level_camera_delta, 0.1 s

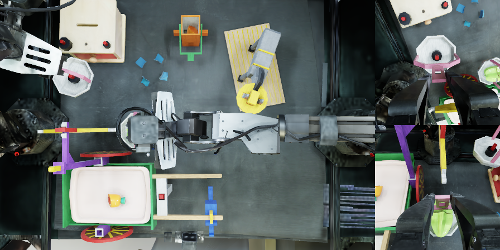R -130 609 4, -85 53 -3, -4 0 100, 18. L -285 554 139, 5 99 13, 96 -2 -27, 18. Camera 852, -1 100 3, 100 1 0

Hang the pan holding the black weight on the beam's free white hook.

R481491503498501503487 L488515475499525502486
